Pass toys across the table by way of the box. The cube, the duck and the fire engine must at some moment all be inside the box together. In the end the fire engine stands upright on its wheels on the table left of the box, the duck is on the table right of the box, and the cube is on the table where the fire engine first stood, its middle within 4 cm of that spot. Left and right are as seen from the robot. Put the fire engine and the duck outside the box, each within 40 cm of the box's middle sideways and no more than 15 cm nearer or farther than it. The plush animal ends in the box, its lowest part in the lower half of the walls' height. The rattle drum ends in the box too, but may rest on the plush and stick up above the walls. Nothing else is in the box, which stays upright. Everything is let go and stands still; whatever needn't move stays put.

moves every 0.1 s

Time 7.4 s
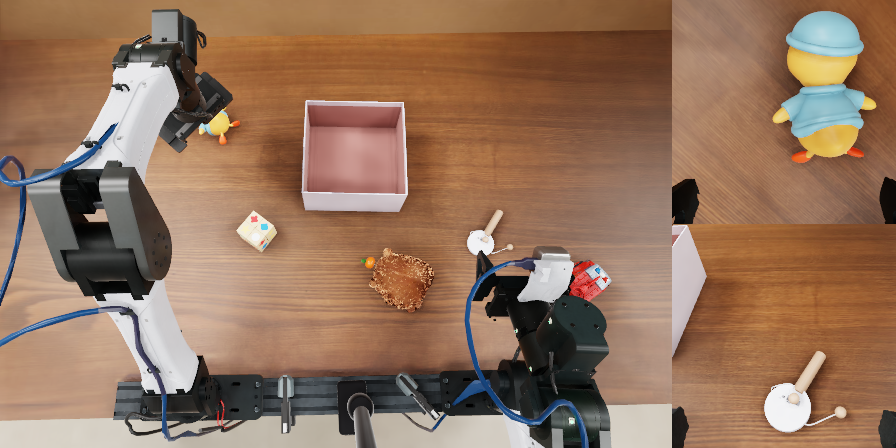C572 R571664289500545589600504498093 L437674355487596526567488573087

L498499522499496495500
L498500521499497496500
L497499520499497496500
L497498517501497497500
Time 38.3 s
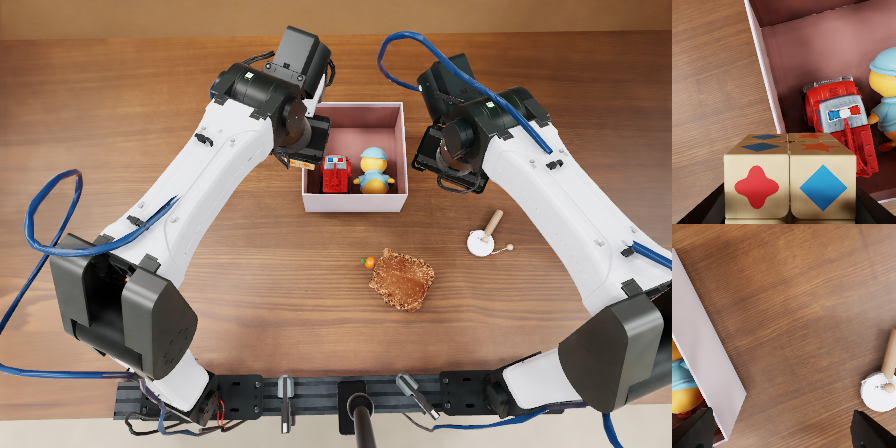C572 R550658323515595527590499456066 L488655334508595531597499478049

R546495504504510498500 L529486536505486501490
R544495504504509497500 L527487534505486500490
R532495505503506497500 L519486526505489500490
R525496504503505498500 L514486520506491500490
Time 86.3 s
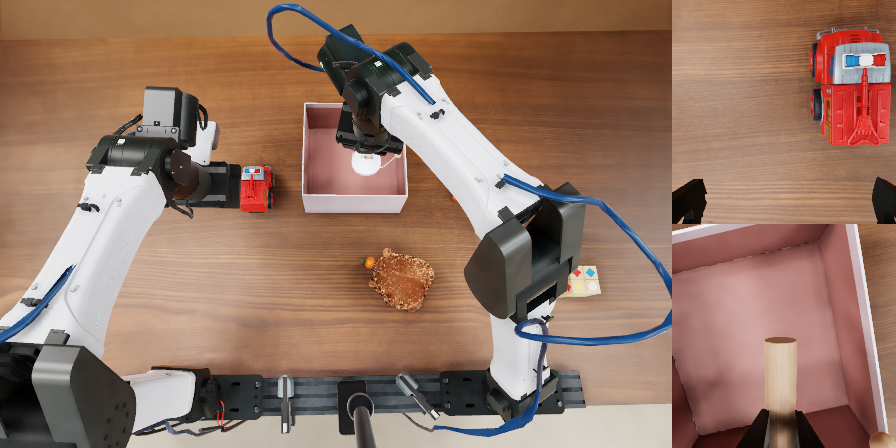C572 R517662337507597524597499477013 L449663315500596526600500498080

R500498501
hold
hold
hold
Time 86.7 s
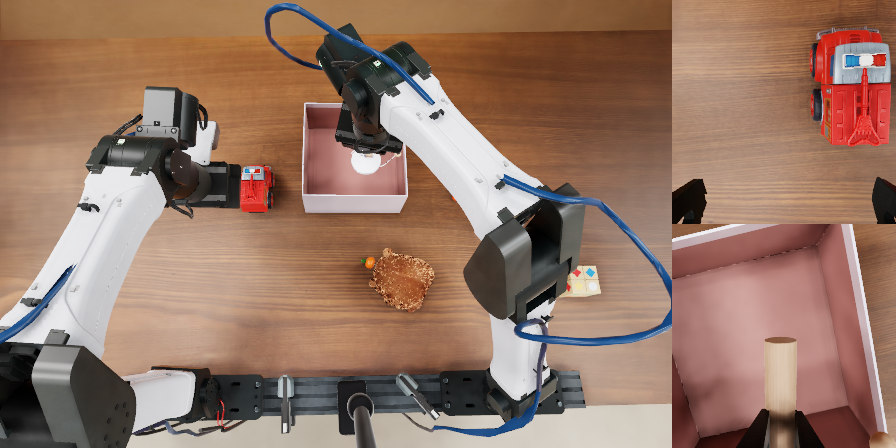C572 R517661338508596525597499476013 L449663315500596526600500498080

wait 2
R498512500
R497524501
R498537499500501500490
R502546495
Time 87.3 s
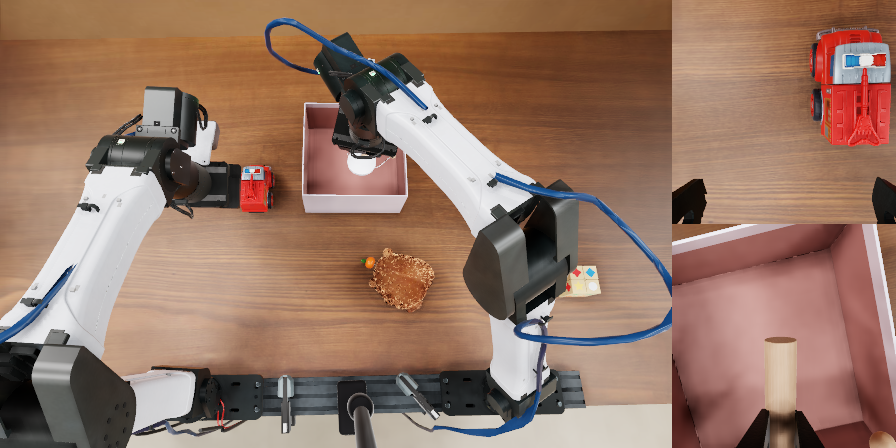C572 R516667339506596528597501476013 L449663315500596526600500498080

R504547494497501498490
R505546494497501498490
R506546493498501498490
R508546490
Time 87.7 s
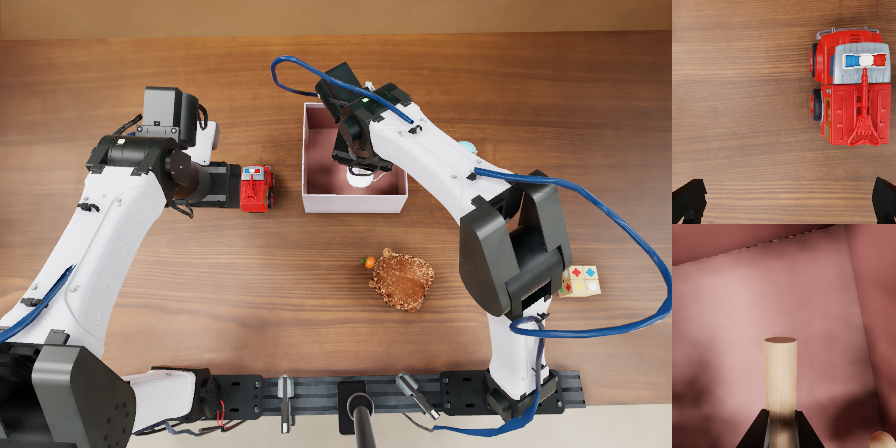C572 R516681339507596527597500475013 L449663315500596526600500498080

R509542489497501499490
R508538489497501499490
R506527492
R506517493
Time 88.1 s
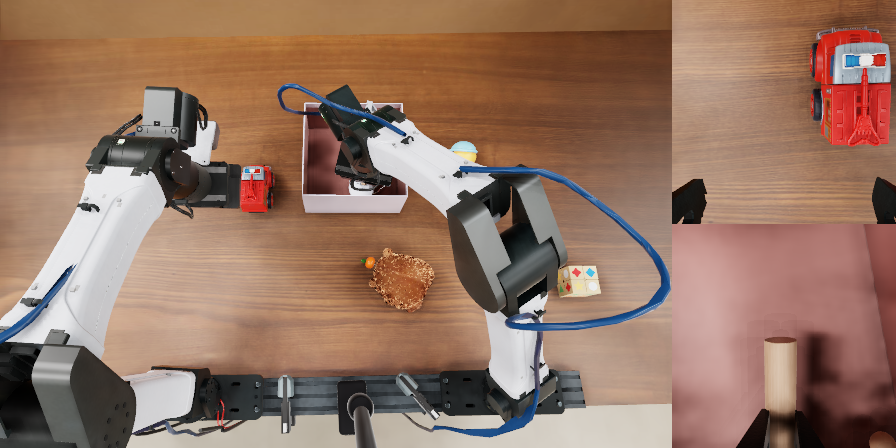C572 R517690337508596526597499474013 L449663315500596526600500498080

R504509495
R504507496
R504507496
R504507496
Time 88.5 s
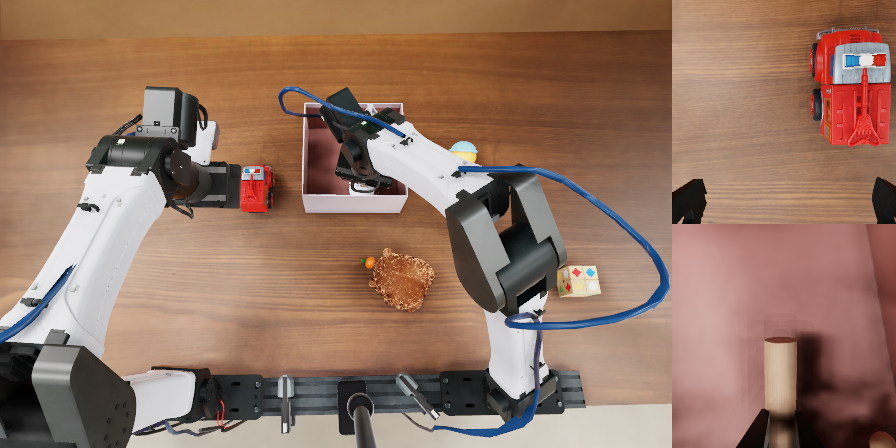C572 R518692336508596526597499474013 L449663315500596526600500498080

R503505497
R502502499
R500501500500500500522
R500501499500499500522
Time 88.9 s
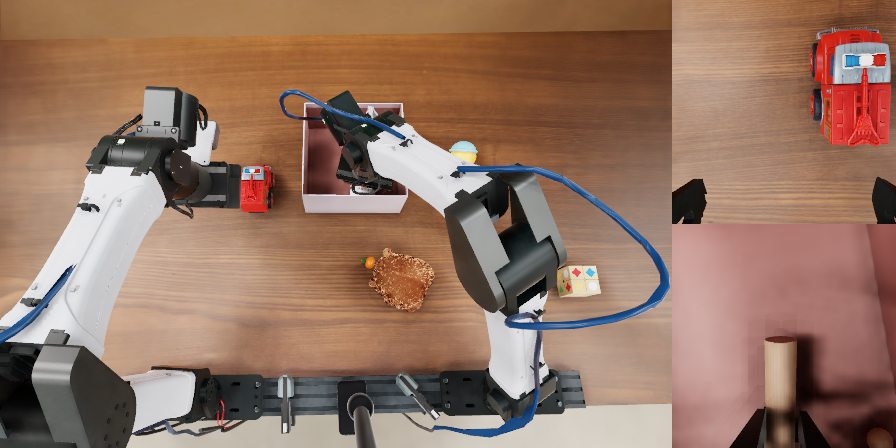C572 R518693336508596525597498474017 L449663315500596526600500498080

R500500500500499500517
hold
R497483504
R495468508
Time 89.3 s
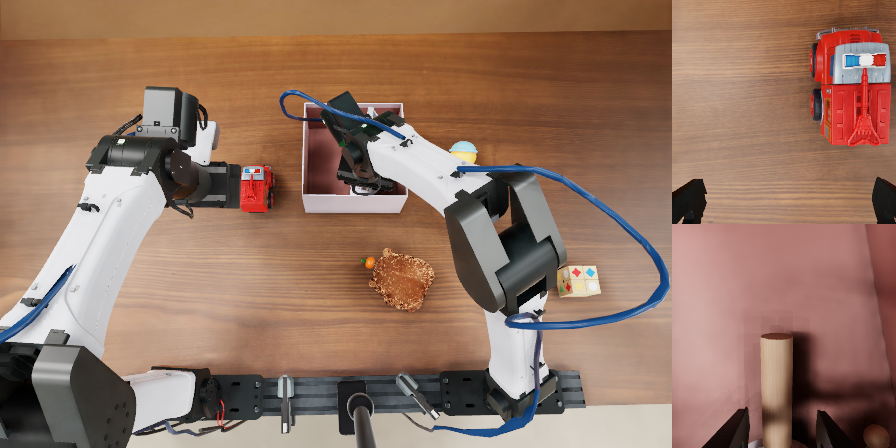C572 R519692335510597523597496474033 L449663315500596526600500498080

R493452510502494501500
R492444512506488503500
R495441502506480502500
R497434498507475503500
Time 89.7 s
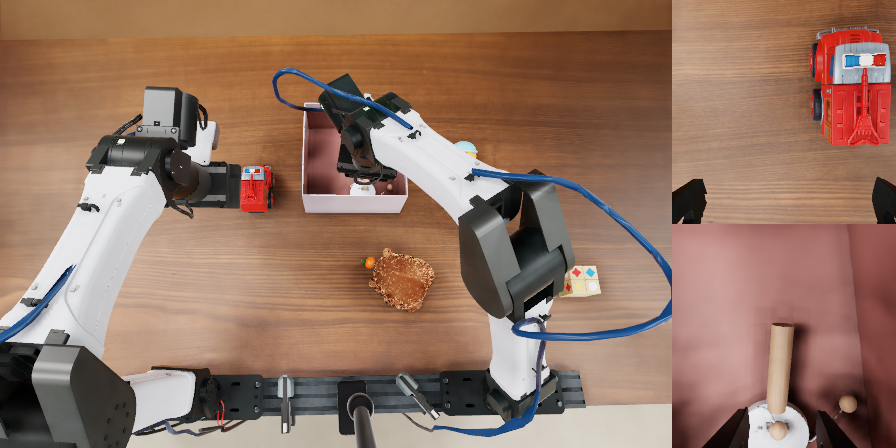C572 R518681335508597524599496484033 L449663315500596526600500498080

R498434490508472504500
R502441481508471503500
R507457470506471502500
R507467466505471501500
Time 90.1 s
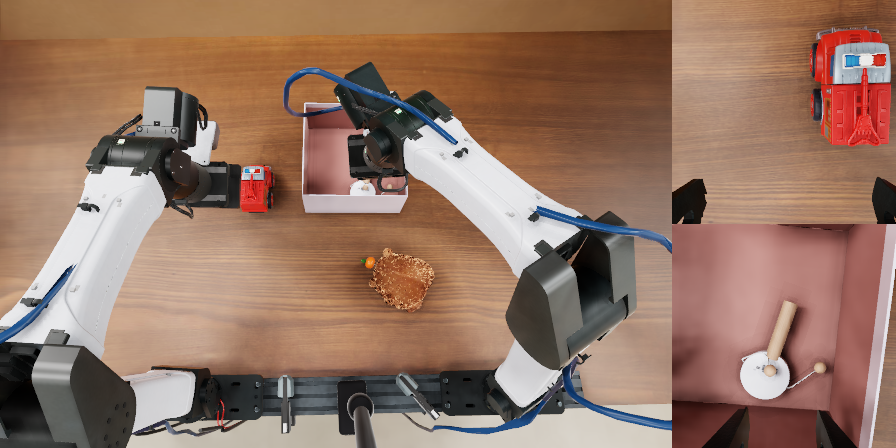C572 R520665328498595531600499510033 L449663315500596526600500498080

R507475463504472501540
R506478461505472502540
R505482460505472503538
R505485459505471503520
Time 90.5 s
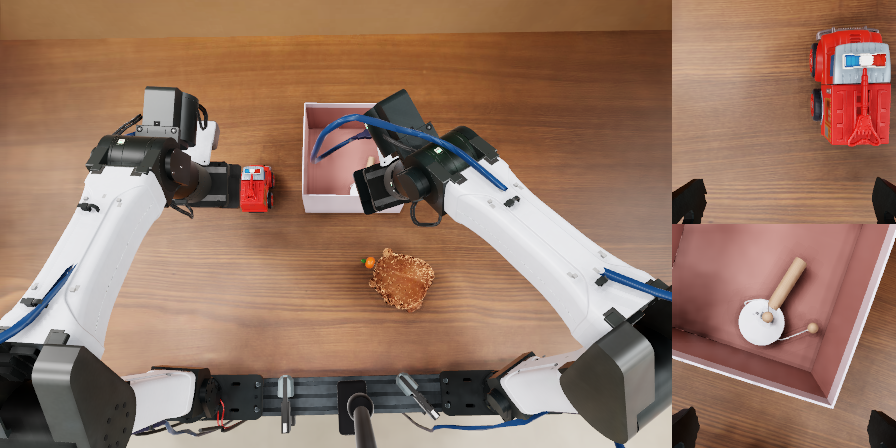C572 R524661316490594533594498533087 L449663315500596526600500498080

R503489458504471503510
R503492457504471503500
R502494457504471504500
R501495457505470504500
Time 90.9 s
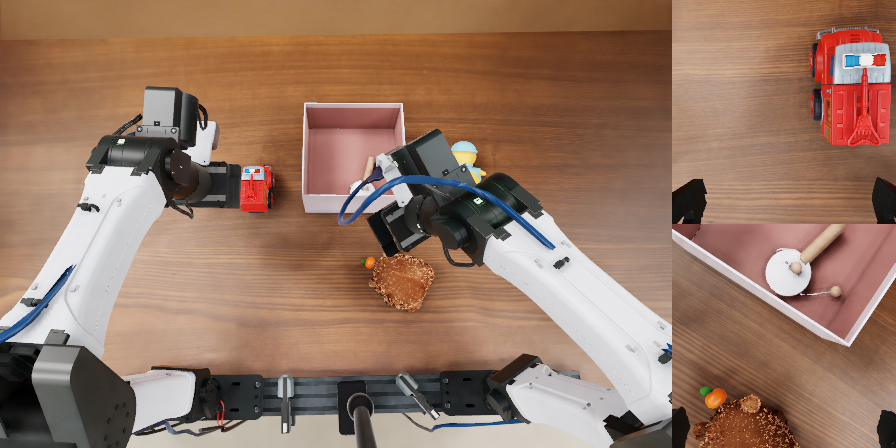C572 R527660304482593531585499553092 L449663315500596526600500498080

R501497457505470505500
R500498459504471505500
R497498471503478504500
R496499477502481504500
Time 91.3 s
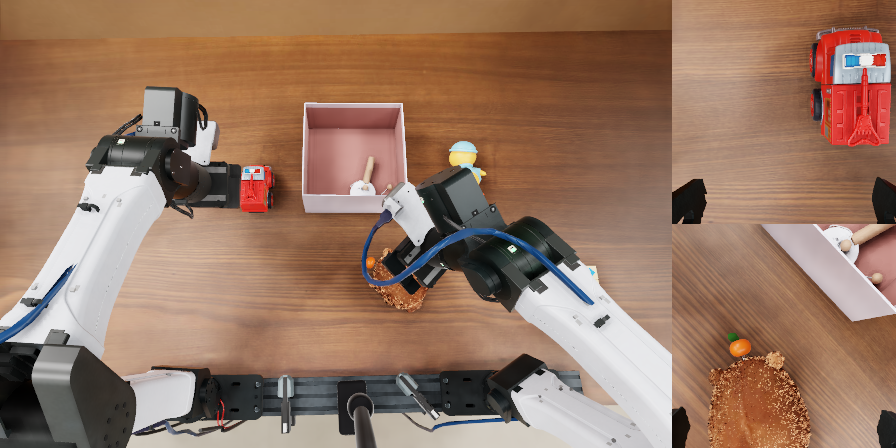C572 R529661291471591529569499573092 L449663315500596526600500498080

R498501478501483503500
R499501479501485503500
R499500482502487503500
R499502483501488503500
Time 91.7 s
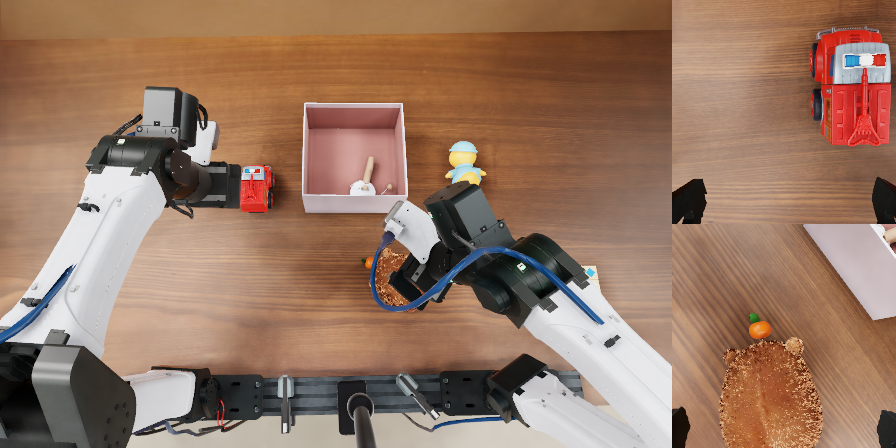C572 R530662286466591526560499580092 L449663315500596526600500498080

R499503485501489503500
R498501489501491503500
R497500491501492503500
R497501493501492503500
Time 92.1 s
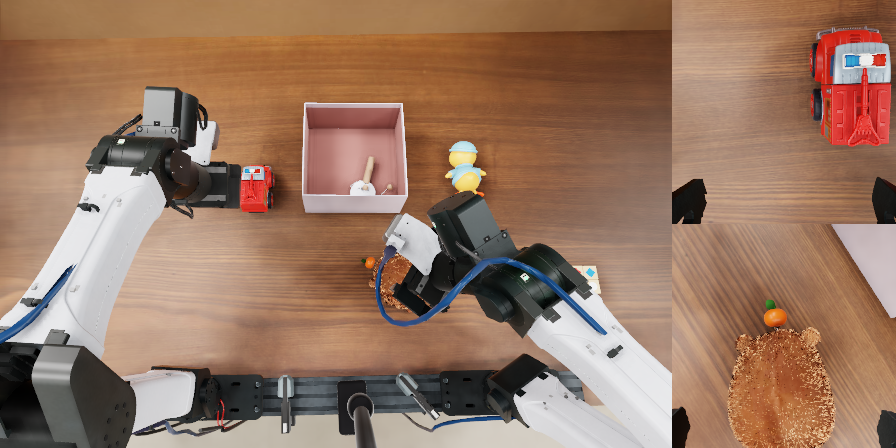C572 R530664283464591523554500584092 L449663315500596526600500498080

R497502493501493503500
R497502495501493503500
R497503496502493504500
R497501497502494504500
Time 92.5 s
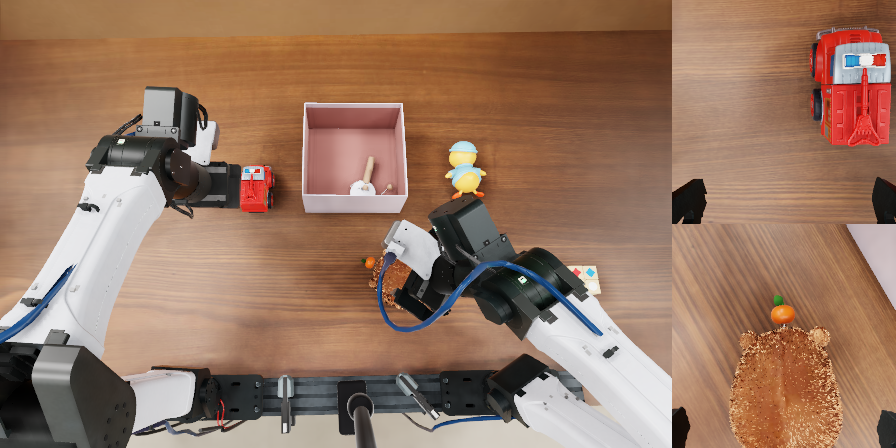C572 R530666282463590522551500586092 L449663315500596526600500498080

R497498497501495503500
R497495498501496503500
R497495499501497503500
R497495499501497503500
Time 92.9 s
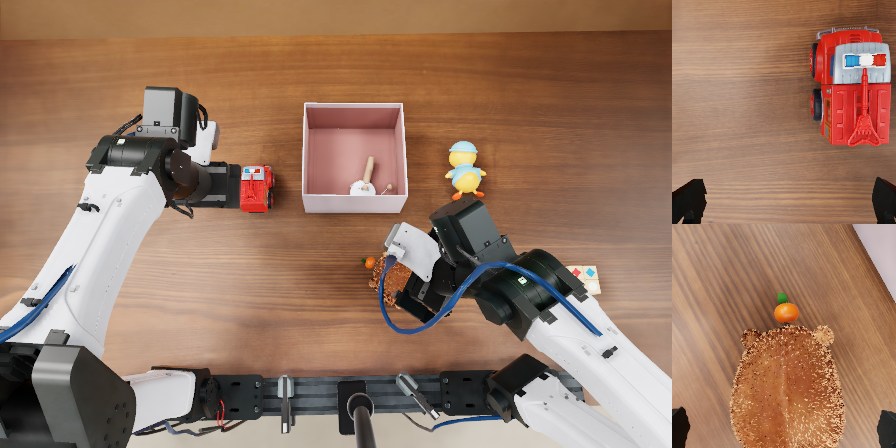C572 R530667281462590521549500587092 L449663315500596526600500498080

R497495499501497503500
R497496499501498502500
R498497499
R499498500
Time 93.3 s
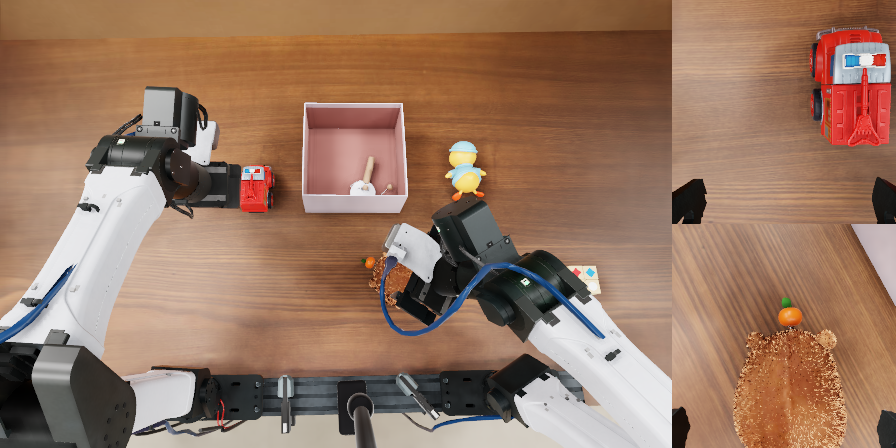C572 R530666281460589521547501588092 L449663315500596526600500498080

hold
hold
hold
R498506506500499500500
R496514511
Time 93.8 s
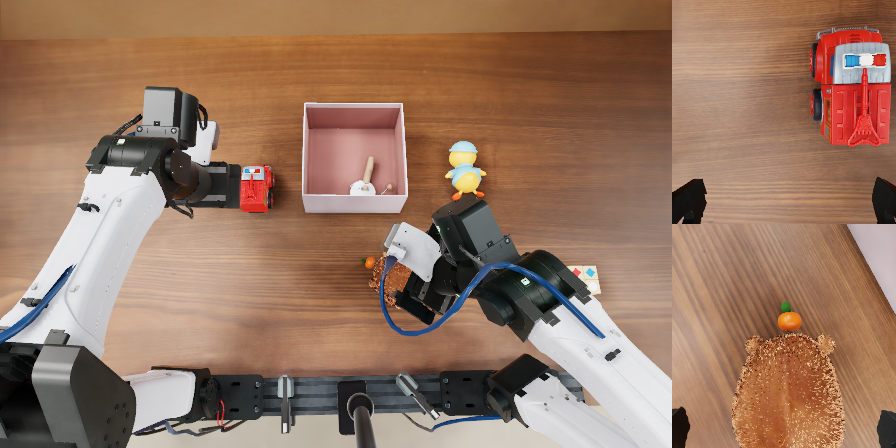C572 R529666283459588522546500589092 L449663315500596526600500498080

R497526508499498500500
R501536501497498498500
R504540496497498498500
R504539496497499498500
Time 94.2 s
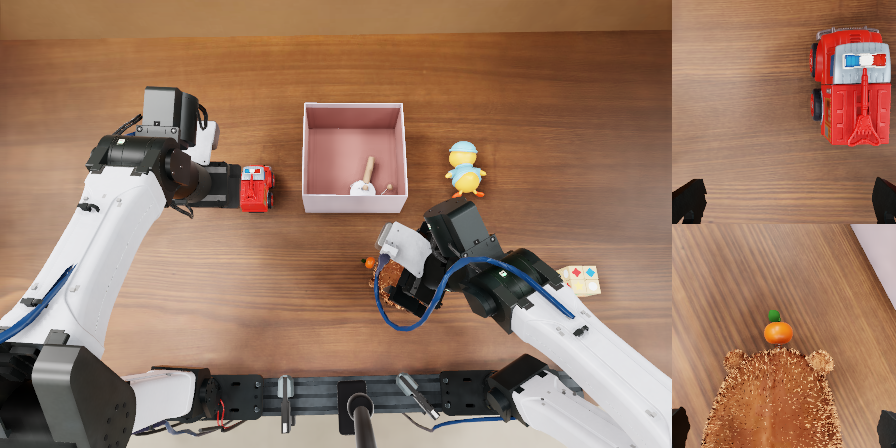C572 R528674285457588522545499589092 L449663315500596526600500498080

R504536495497500498500
R504532495497500498500
R504522495497500498500
R503514495497500498500
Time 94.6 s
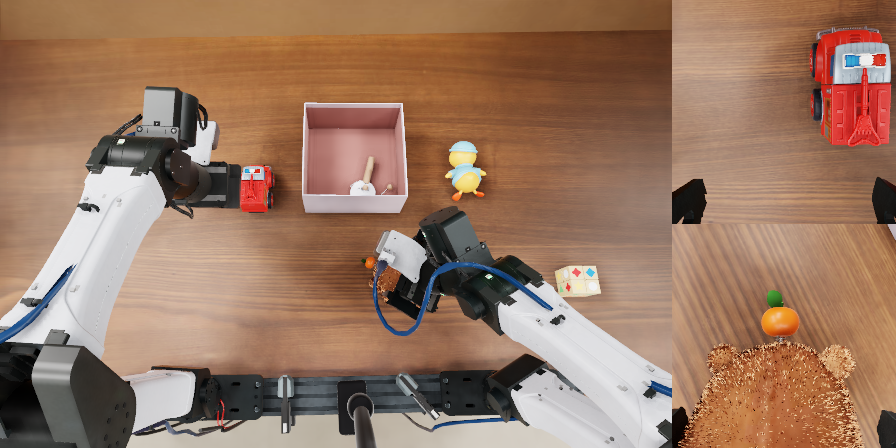C572 R528683284458588521544499590092 L449663315500596526600500498080

R502508496
R502507497
R502507497
R502507496
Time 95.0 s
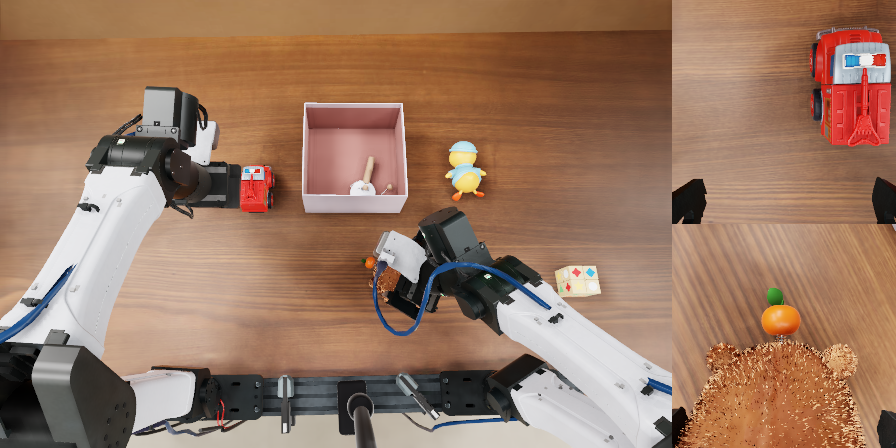C572 R528684284458588521544500590092 L449663315500596526600500498080

R502506497
R501504499
R501502500499500500460
R501501500500500500460
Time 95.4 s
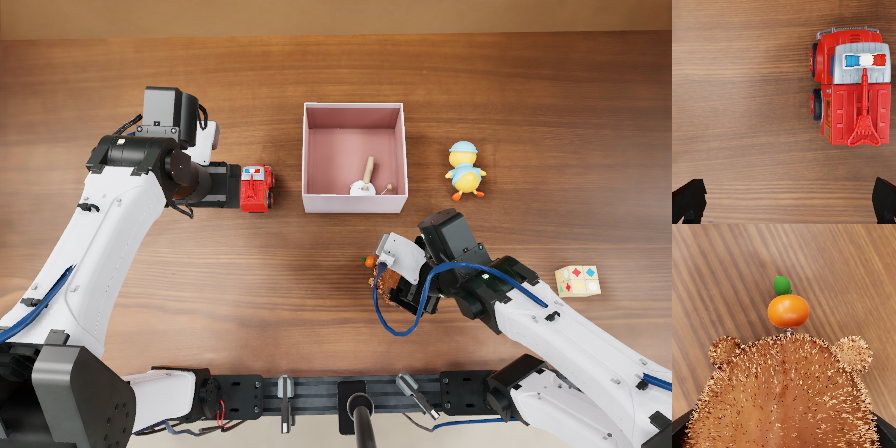C572 R528685284459589520544501590075 L449663315500596526600500498080

R500501500500500500460
R500500500500500500460
R500484501500502500460
R499469503500504500490
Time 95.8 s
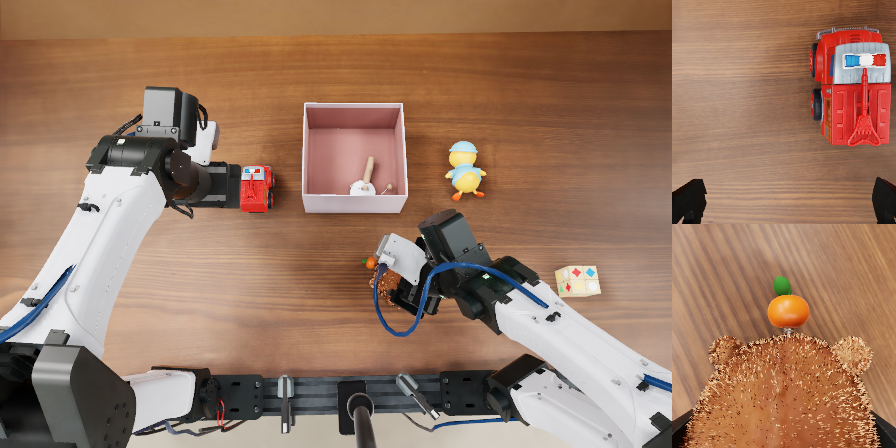C572 R529685282460590517544502590075 L449663315500596526600500498080

R494446512502509501490
R488428525505514503490
R484425536506517503490
R483432540505518502490
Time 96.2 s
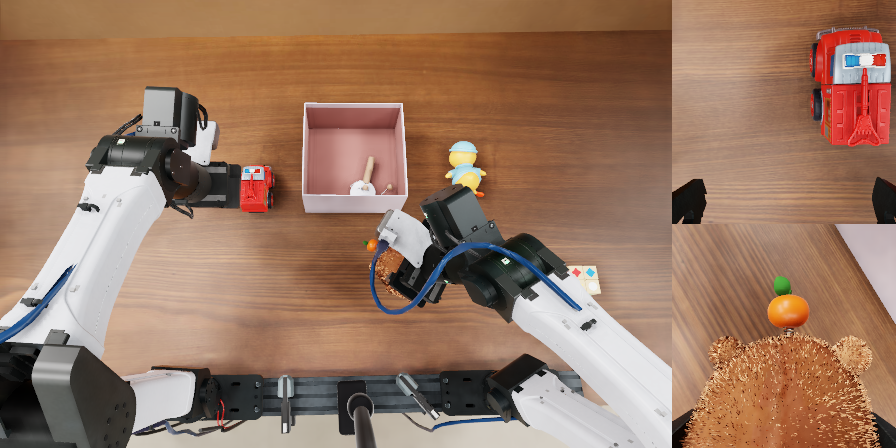C572 R527666288462590522553502585075 L449663315500596526600500498080

R484449541504517501490
R485464540502515500490
R486474539502514499490
R485478540502513500490
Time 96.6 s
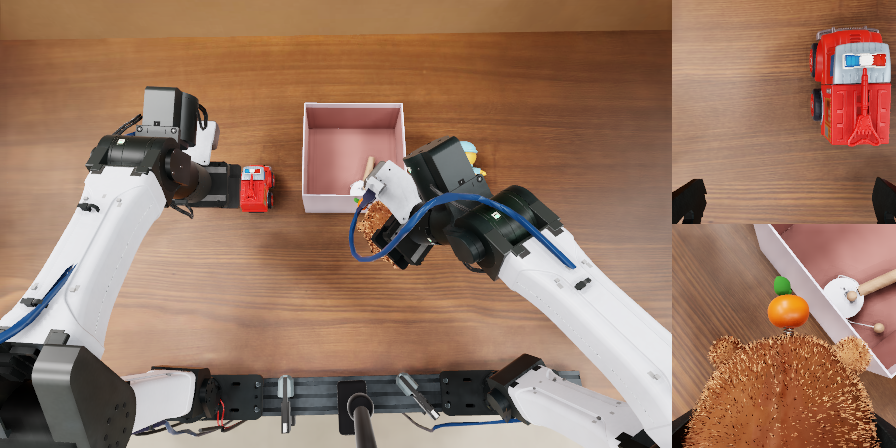C572 R522656300465589527564501577075 L449663315500596526600500498080

R485481540502513500490
R484484541502513500490
R484487542502513500490
R485488542502513500490
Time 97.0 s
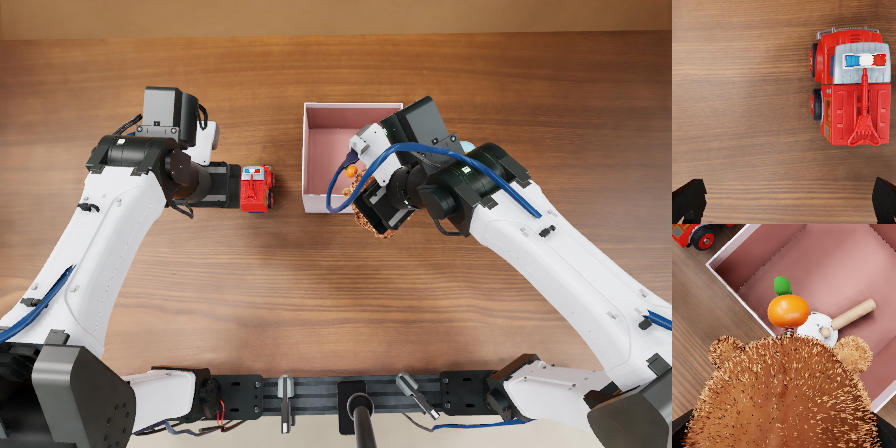C572 R516655313468590530571502570075 L449663315500596526600500498080

R484489542502513500490
R484488543503513500490
R485489542502513500490
R486490539502513500490
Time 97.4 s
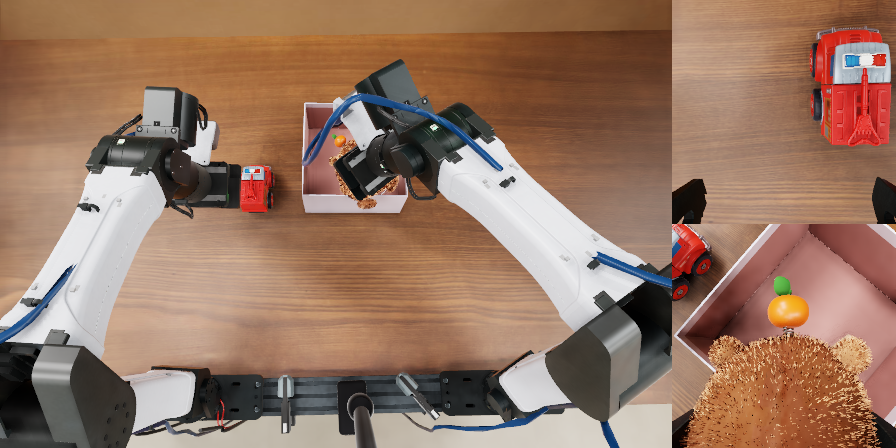C572 R511654324471590533577502564075 L449663315500596526600500498080

R490490529502511500490
R493490524502509500490
R494489521503508500490
R493490521503507500490
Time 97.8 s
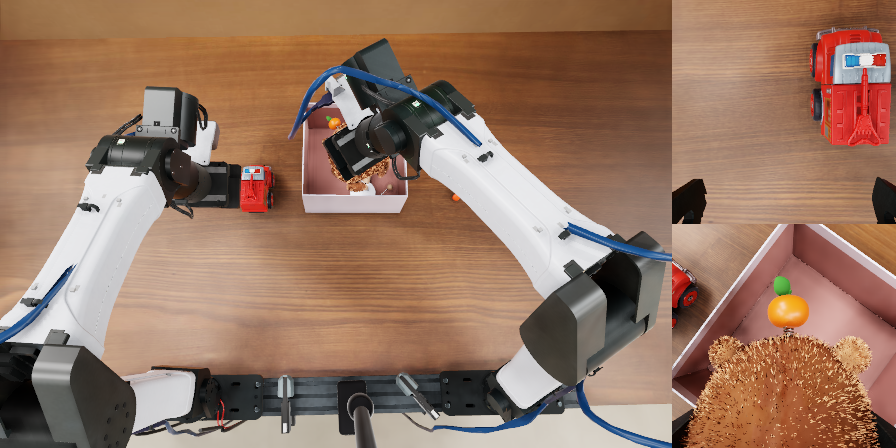C572 R508654332473590535582502558075 L449663315500596526600500498080

R495491518502507499490
R495492516502506499490
R495491516503506500490
R497491512503505500490
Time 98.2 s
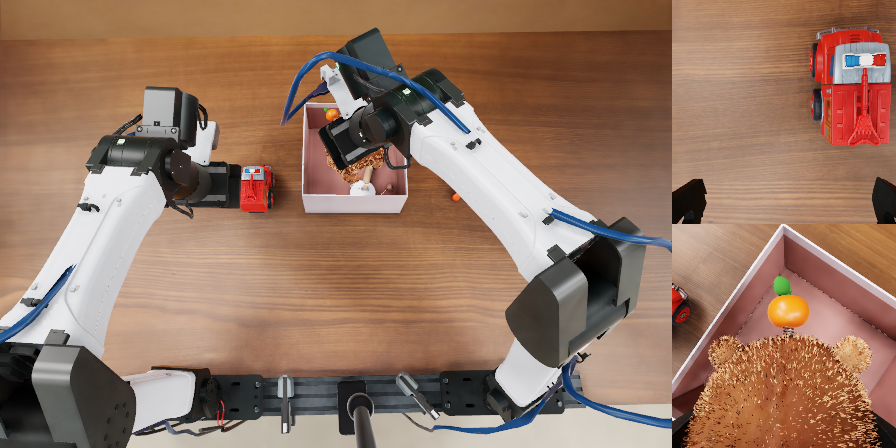C572 R507654336475590536583501555075 L449663315500596526600500498080

R497491511502505500490
R496491512502505500490
R496491513502505500490
R497492512502505499490
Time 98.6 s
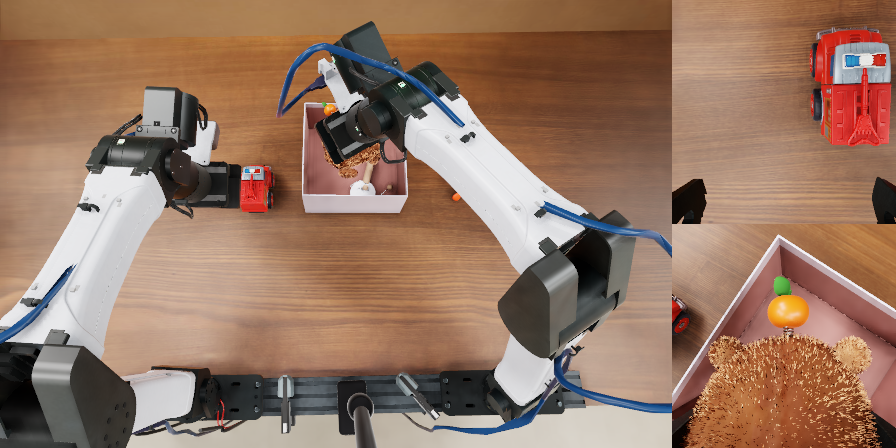C572 R506654338475590536584502554075 L449663315500596526600500498080

R497492512503505499490
R497492511503504500490
R498492508503504500490
R498491506502503500490
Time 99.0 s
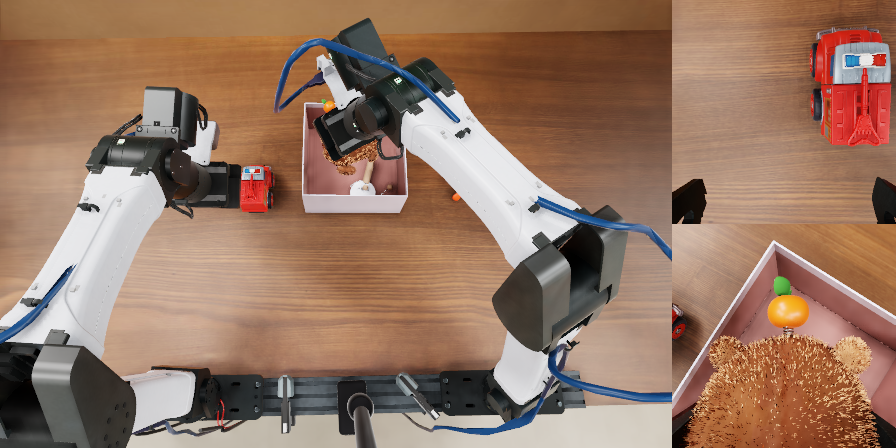C572 R505654340476590537585501552075 L449663315500596526600500498080

R499491506503503500490
R499491506503503500490
R499492505502503500490
R499493505502503500490
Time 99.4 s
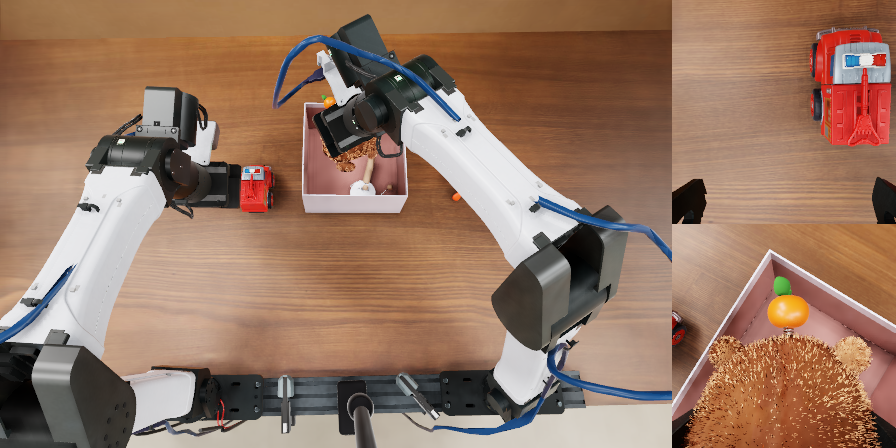C572 R505653341476589538586501551075 L449663315500596526600500498080

R499496502
hold
hold
hold
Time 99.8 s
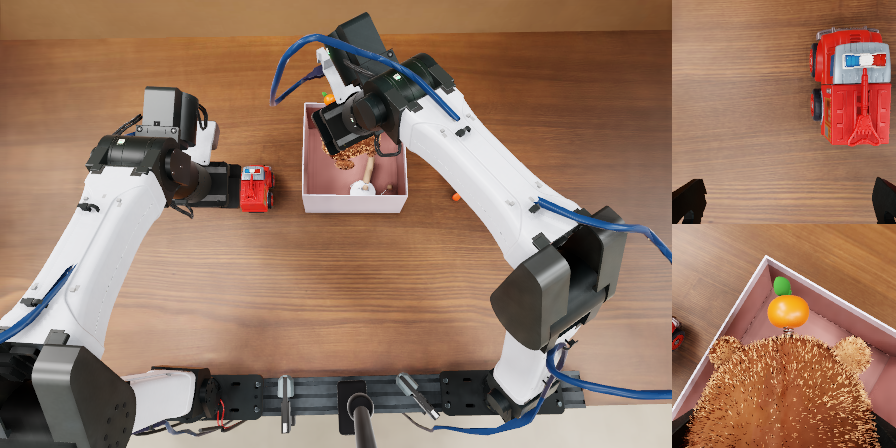C572 R505652341477589539587500549075 L449663315500596526600500498080

hold
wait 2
R500511502
R501524503
R502538502
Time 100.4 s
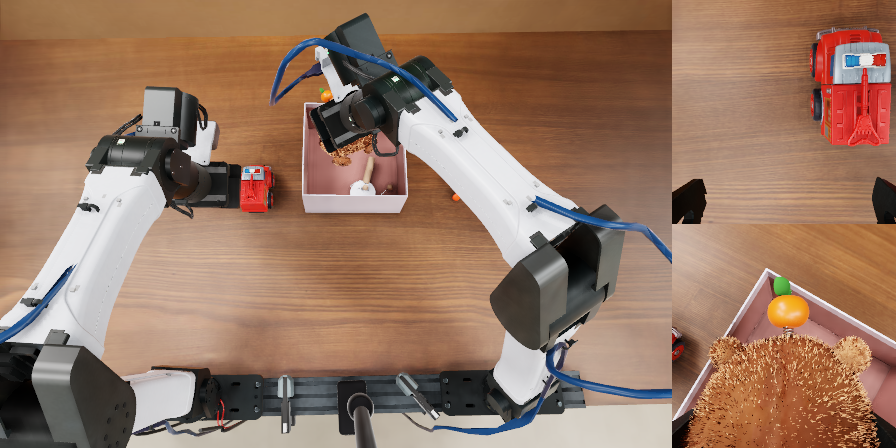C572 R504654343476587542587500549075 L449663315500596526600500498080

R505551496497500498490
R506552496496500497490
R506551496497500497490
R503550500497500498490
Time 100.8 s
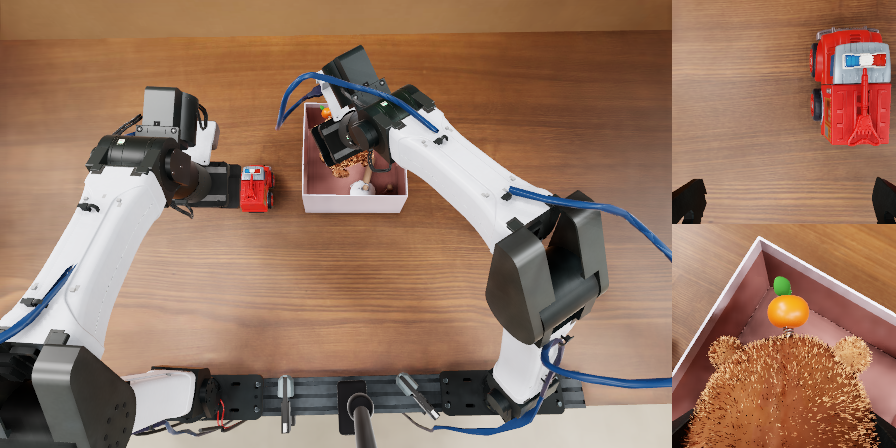C572 R504667344476588542587500549075 L449663315500596526600500498080

R501549502497500498490
R500546503497500498490
R501542502497500498490
R503529499
